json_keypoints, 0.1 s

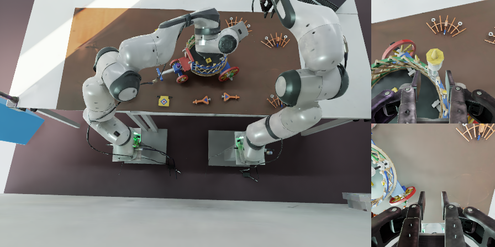R 544 -371 375, -2 -5 -100, 1 -100 5, 26. L 507 -193 276, 70 -17 -69, -25 -97 -2, 37. Camera -219 11 1142, 25 1 -97, 3 -100 0
{"right": {"points": [545.8, -365.8, 495.3, 543.5, -348.5, 374.4, 544.1, -394.4, 376.6]}, "left": {"points": [422.6, -172.3, 358.7, 499.9, -220.6, 275.4, 514.2, -165.0, 276.3]}}

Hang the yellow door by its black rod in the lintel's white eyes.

{"right": {"points": [545.8, -365.7, 495.4, 543.5, -348.5, 374.5, 544.1, -394.2, 376.6]}, "left": {"points": [420.7, -171.9, 357.7, 497.3, -220.7, 274.0, 512.1, -164.2, 275.0]}}
